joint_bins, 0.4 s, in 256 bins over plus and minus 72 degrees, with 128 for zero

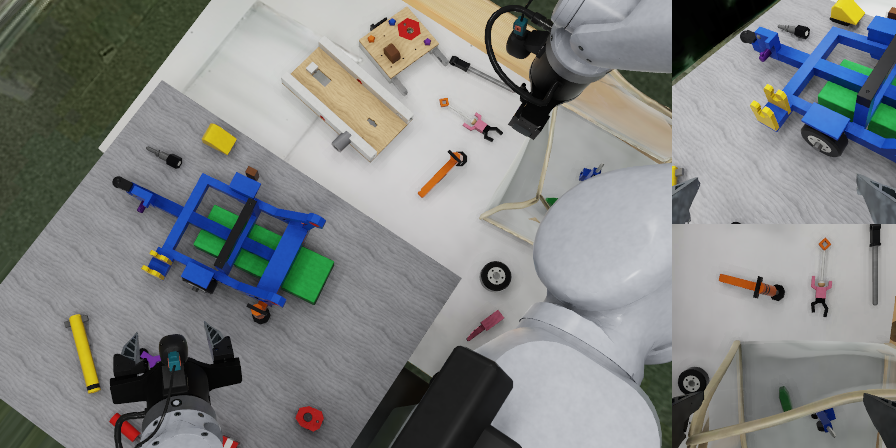R joints -49 35 3 -126 90 41 1, 131 -442 275, 5 2 -100, 3 -100 -2, 78. L joints 99 -49 -60 -132 -19 56 -1, 337 58 267, 57 -40 -72, -70 -70 -17, 78. Camera 124 22 1240, 13 -19 -97, -83 -56 0

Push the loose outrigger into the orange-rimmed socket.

121 129 133 128 134 129 126 255 40 140 203 135 24 129 180 255
